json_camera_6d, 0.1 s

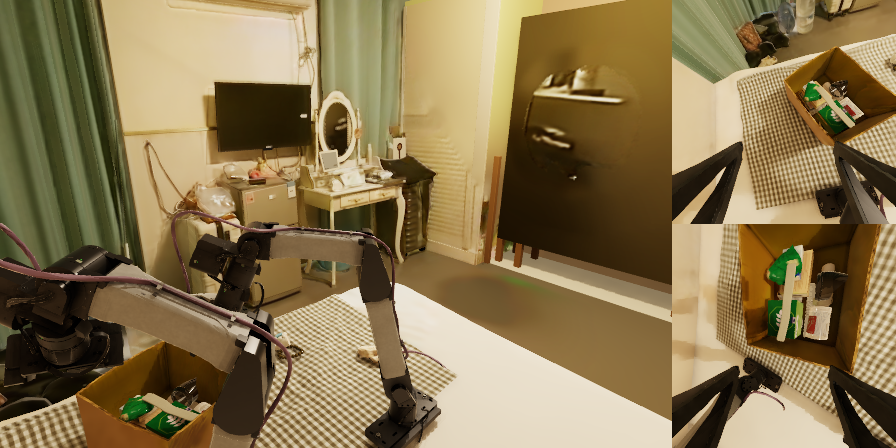R -257 251 838, -39 92 7, 40 10 91, 89. L -414 218 634, -40 56 73, 86 -3 50, 89. Camera 772, 0 -95 -32
{"right": {"position": [-0.257, 0.251, 0.838], "rotation": [-0.831, -0.383, 0.404, 0.400, 0.095, 0.912], "gripper": 0.089}, "left": {"position": [-0.414, 0.218, 0.634], "rotation": [-0.302, -0.831, 0.468, 0.864, -0.030, 0.503], "gripper": 0.089}}

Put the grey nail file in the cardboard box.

{"right": {"position": [-0.243, 0.235, 0.834], "rotation": [-0.828, -0.401, 0.393, 0.381, 0.111, 0.918], "gripper": 0.089}, "left": {"position": [-0.414, 0.218, 0.634], "rotation": [-0.302, -0.831, 0.467, 0.864, -0.031, 0.503], "gripper": 0.090}}
